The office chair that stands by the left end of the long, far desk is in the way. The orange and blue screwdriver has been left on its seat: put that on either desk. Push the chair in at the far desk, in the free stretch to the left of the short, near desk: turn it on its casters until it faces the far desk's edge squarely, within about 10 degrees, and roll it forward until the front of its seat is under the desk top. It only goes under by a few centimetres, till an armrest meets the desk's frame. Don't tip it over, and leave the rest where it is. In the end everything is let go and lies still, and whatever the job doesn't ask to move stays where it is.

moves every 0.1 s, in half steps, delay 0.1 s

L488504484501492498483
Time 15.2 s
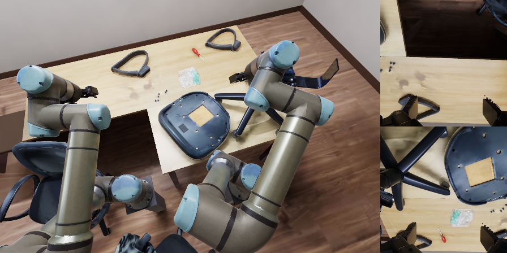C563 R552662393487586549404501472087 L383666373486589544405501469088

L478508470499484496483
L457514438501468492483
L445518422499458489500
L429522395502446486500
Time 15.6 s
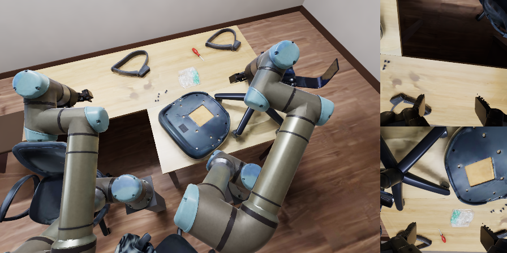C563 R552662393487586549404501472087 L375669362482589541413505450071

L421526386500442485500
L417528379501438484500
L417528379501438484500
L417528379501438484500
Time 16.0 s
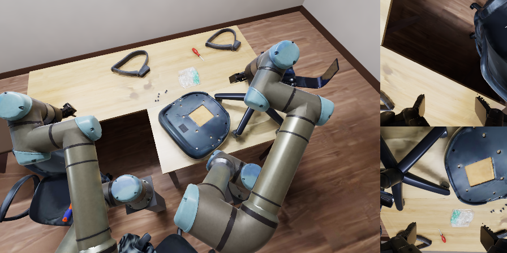C563 R552662393487586549404501472087 L360674341477591534439513422071

L417528379500438485500
L418528381501438484500
L418528381501436484500
L418530381501438484500
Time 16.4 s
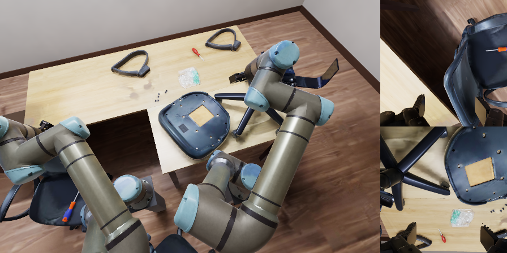C563 R552662393487586549404501472087 L347678321475593525471518406071

L418530383500438485500
L421540386500438485500
L424548390501436484500
L428564397501438484500
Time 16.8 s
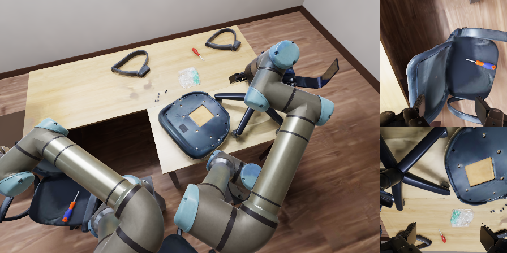C563 R552662393487586549404501472087 L332686301476596515511518402071

L429574400501438484500
L435592408500440485500
L442604412500440485500
L450620425500442485500
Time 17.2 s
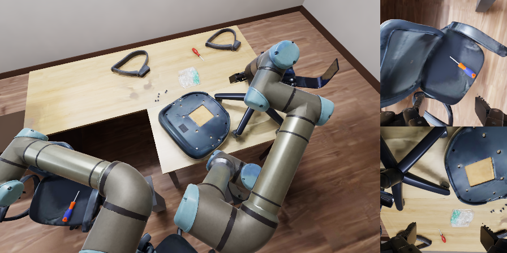C563 R552662393487586549404501472087 L320701283481598508548516414071

L456628433500444485500
L464636449500450487500
L470640457502454488500
L479646468501460490500
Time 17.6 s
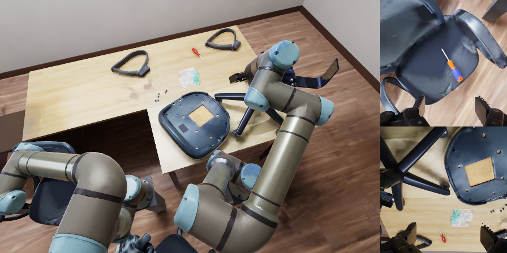C563 R552662393487586549404501472087 L313725273487599503574511434071

L484648472501462490500
L488648479499464489500
L488648479499462489500
L488648479501462490500
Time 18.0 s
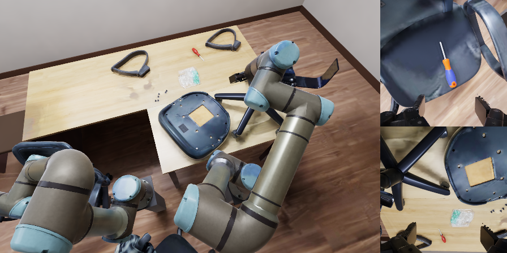C563 R552662393487586549404501472087 L310751269493600501588506454071

L488648477501464492500
L489632482501468492500
L492616485501472492500
L493582489500480494500
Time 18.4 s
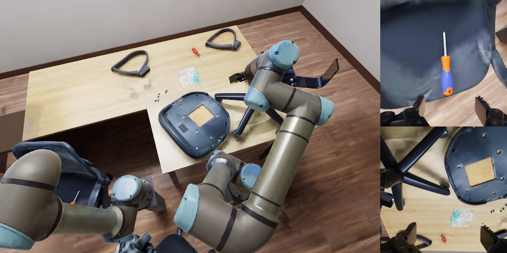C563 R552662393487586549404501472087 L309776265499600500596501473071

L492558491501486498500
L494526498500494500500
L497510497
hold
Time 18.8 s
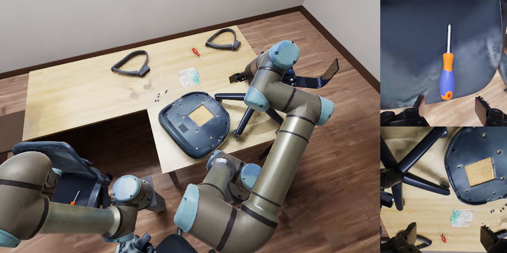C563 R552662393487586549404501472087 L308783264500600500598500479071

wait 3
L499512502
L499526502
L501554503500502500500
L504570501
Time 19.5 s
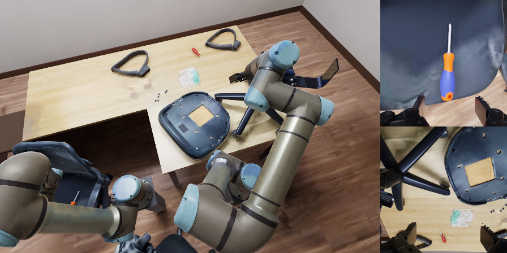C563 R552662393487586549404501472087 L308787264499600500598501479071

L506580502501504498500
L506576502500504500500
L506568502
L504558501
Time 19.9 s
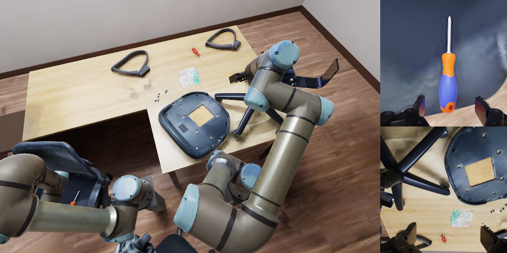C563 R552662393487586549404501472087 L308800265499600500597501477071

L502554501
L500552500
L500544500
L500536500
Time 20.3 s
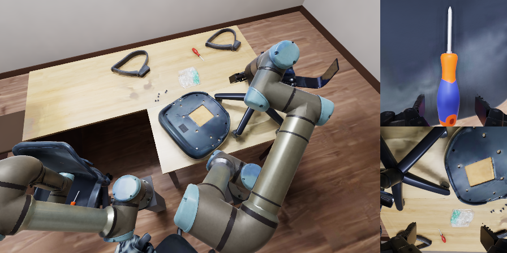C563 R552662393487586549404501472087 L308810265499600500597501477071

L500520500498502499460
L500510500498502499460
L500502500500502500460
L500500500500500500460
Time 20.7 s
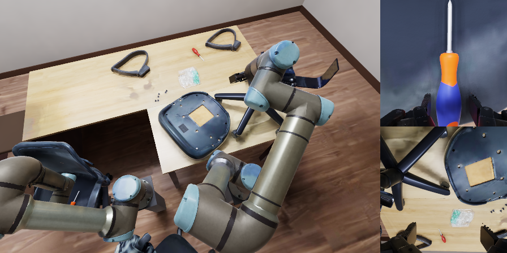C563 R552662393487586549404501472087 L308811264500600500597500476037

L500500500500500500462
L500500500500500500465
L502500501501500498466
L502500501501500498466
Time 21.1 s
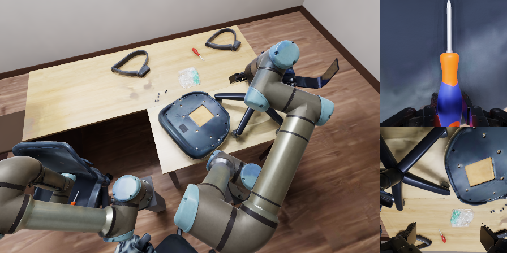C563 R552662393487586549404501472087 L308811264500600500597500476035

hold
hold
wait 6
L500482506
L499464510
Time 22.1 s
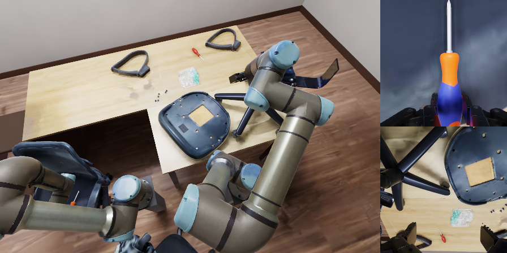C563 R552662393487586549404501472087 L308810265500600500597499476035

L498426520
L496404524
L496372532
L495358536
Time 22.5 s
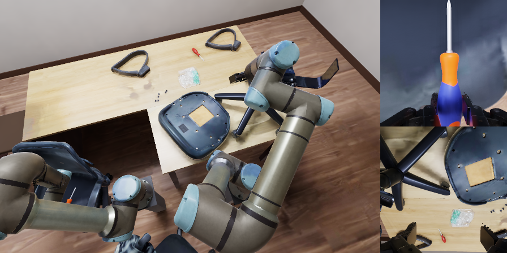C563 R552662393487586549404501472087 L308795269501600500597499476035

L496344539
L495342541
L494342540
L493344542
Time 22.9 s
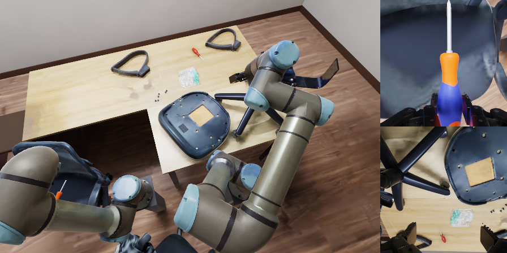C563 R552662393487586549404501472087 L308768276501600500597499476035

L492346550
L492348556
L491356573
L490362583
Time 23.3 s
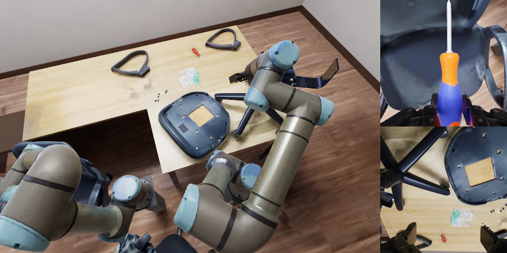C563 R552662393487586549404501472087 L306740285501600500597499476035

L488378603
L487388613
L484410629
L483422639
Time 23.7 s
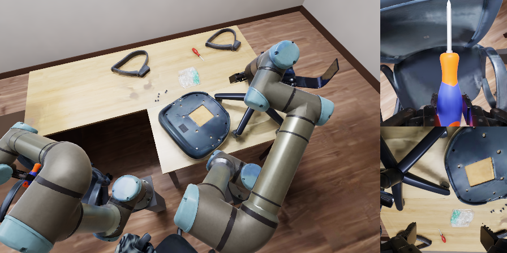C563 R552662393487586549404501472087 L304720305501600500597499476035

L483448650
L484462655
L484482656
L481488658
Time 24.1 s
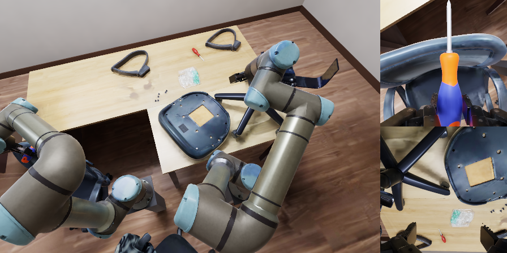C563 R552662393487586549404501472087 L301712333500600500597500476035

L480498660
L480500660
L482504660
L483504658
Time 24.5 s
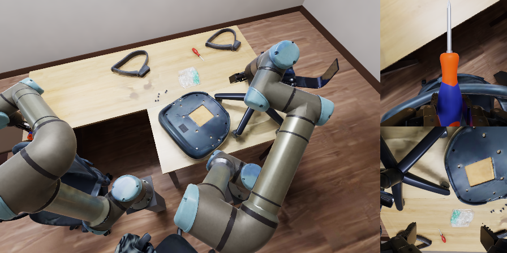C563 R552662393487586549404501472087 L298711362500600500597500476035

L483512658
L481520658
L483540650
L485550640
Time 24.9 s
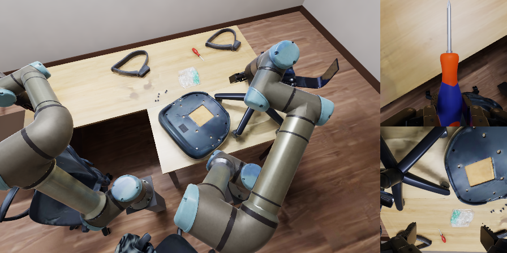C563 R552662393487586549404501472087 L295714390500600500597500476035

L488578616
L487594601
L490618570
L491626554
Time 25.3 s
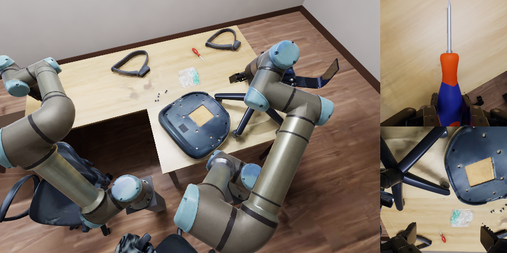C563 R552662393487586549404501472087 L293730409500600500597500476035

L495626534
L497616528
L498592518
L499574510
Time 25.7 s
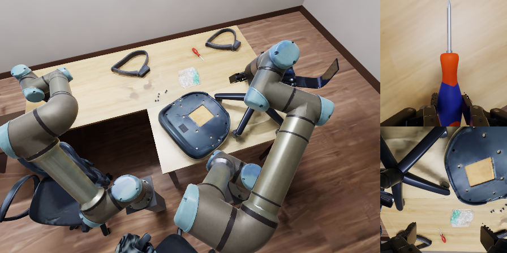C563 R552662393487586549404501472087 L292751415500600500597500476035

L499560504
L499560502
L500552500
L501548498
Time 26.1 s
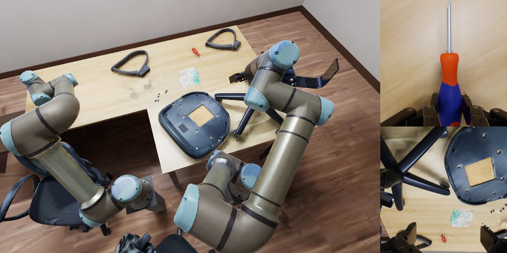C563 R552662393487586549404501472087 L292761415500600500597500476035

L501528498
L500516500
hold
hold
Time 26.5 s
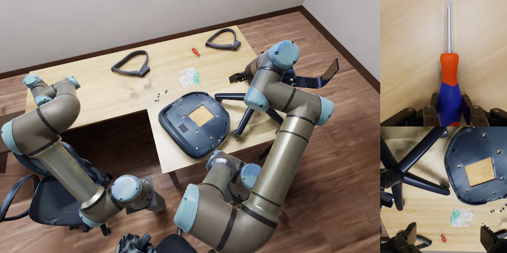C563 R552662393487586549404501472087 L292764415500600500597500476035

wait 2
L500500500499500502540
L500500500499500502540
L500500500500500500540
L500498500500500500533
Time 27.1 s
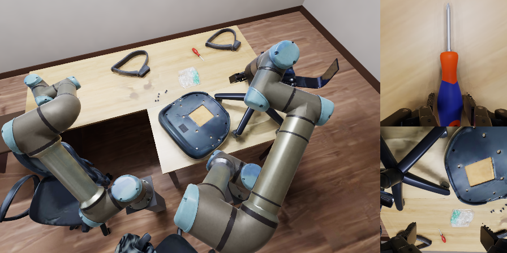C563 R552662393487586549404501472087 L292764415500600499597500476056

L500498500500500500520
L501500498500500500507
hold
hold
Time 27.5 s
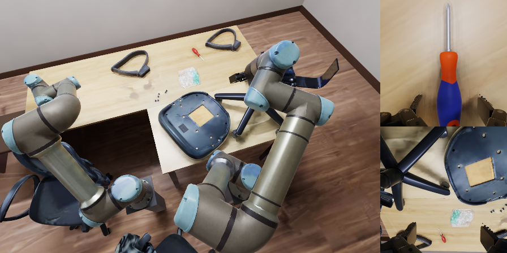C563 R552662393487586549404501472087 L292764415500600500597500476076

hold
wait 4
L501482498
L502462494
L504424489
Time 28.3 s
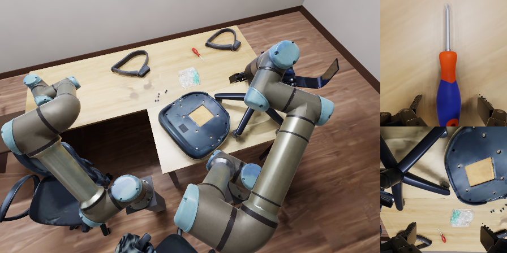C563 R552662393487586549404501472087 L292762415500600500597500476076

L505400485
L509368480
L510352474
L518352449
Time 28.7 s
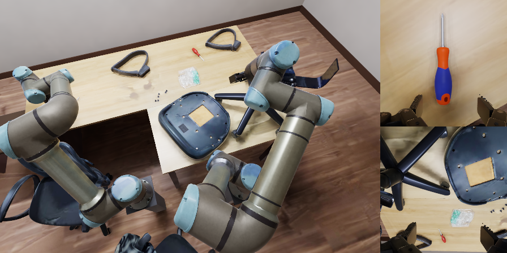C563 R552662393487586549404501472087 L294741411500600499597500476076

L526362426500498500500
L540396393500496500500
L547418374
L554452358500494500500
